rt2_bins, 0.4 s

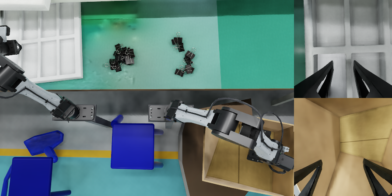R -123 -621 -49, 26 -21 -94, -94 18 -30, 98. L 313 536 56, 45 6 -89, 9 -100 -2, 50. Camera -140 -198 1041, 20 8 -98, 2 -100 -7

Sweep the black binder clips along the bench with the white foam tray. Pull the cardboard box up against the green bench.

0 133 122 54 126 115 130 0 128 128 122 128 128 128 126
